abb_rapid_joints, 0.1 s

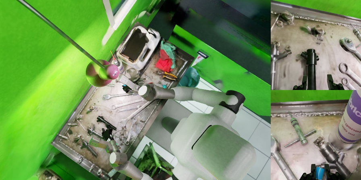R joints 18 3 -33 -94 56 53 -57, 512 -35 65, 63 10 -77, 4 -99 -10, 17. L joints 10 33 -5 -118 -73 57 27, 447 279 98, 68 -24 -69, -1 -94 33, 39. Camera 358 28 1212, 6 -7 -100, -82 -57 -1
T_ROB_R: MoveAbsJ [18.5,3.0,-32.6,-94.0,56.4,53.0,-57.4], vmax, fine, tool0;
T_ROB_R: g_MoveTo 17.1;
T_ROB_L: MoveAbsJ [10.1,32.9,-5.2,-118.2,-72.8,56.6,26.8], vmax, fine, tool0;
T_ROB_L: g_MoveTo 39.0;

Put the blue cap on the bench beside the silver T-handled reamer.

T_ROB_R: MoveAbsJ [25.0,5.1,-37.4,-88.4,58.7,53.0,-51.3], vmax, fine, tool0;
T_ROB_R: g_MoveTo 0.0;
T_ROB_L: g_MoveTo 40.4;
